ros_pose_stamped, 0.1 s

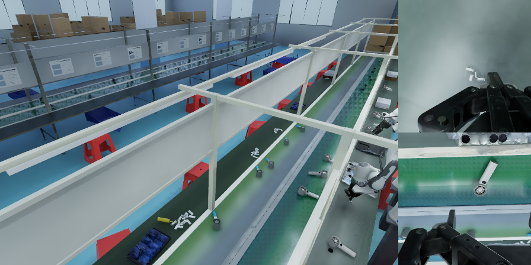R 345 -273 393, 45 1 -89, 2 100 2, 88. L 327 273 47, -1 -1 -100, 87 49 -2, 2. Camera 415 2119 1449, 54 -68 -49, -78 -62 0
right_pose: {position: {x: 0.3451, y: -0.2732, z: 0.3926}, orientation: {x: 0.014, y: 0.973, z: 0.009, w: 0.231}}
right_gripper: {position: 0.0876}
left_pose: {position: {x: 0.3274, y: 0.2734, z: 0.0469}, orientation: {x: -0.507, y: -0.862, z: 0.009, w: 0.003}}
left_gripper: {position: 0.0019}

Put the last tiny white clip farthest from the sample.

left_pose: {position: {x: 0.3304, y: 0.2742, z: 0.0472}, orientation: {x: -0.506, y: -0.862, z: 0.007, w: 0.001}}
left_gripper: {position: 0.0000}
